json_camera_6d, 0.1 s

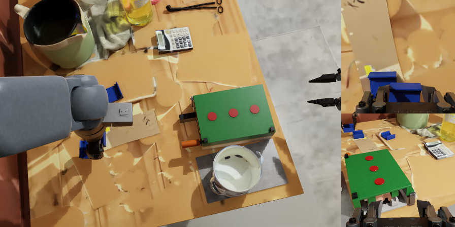R 343 -53 781, -79 5 61, 20 -92 33, 51. L -189 89 851, -11 37 92, 9 93 -36, 48. Camera 868, -7 -35 -93
{"right": {"position": [0.343, -0.053, 0.781], "rotation": [-0.579, -0.385, -0.719, 0.200, -0.922, 0.333], "gripper": 0.051}, "left": {"position": [-0.189, 0.089, 0.851], "rotation": [0.990, -0.045, 0.134, 0.092, 0.927, -0.364], "gripper": 0.048}}

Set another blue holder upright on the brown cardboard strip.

{"right": {"position": [0.343, -0.053, 0.781], "rotation": [-0.579, -0.385, -0.719, 0.201, -0.921, 0.333], "gripper": 0.052}, "left": {"position": [-0.164, 0.066, 0.860], "rotation": [0.988, -0.060, 0.139, 0.108, 0.925, -0.365], "gripper": 0.005}}
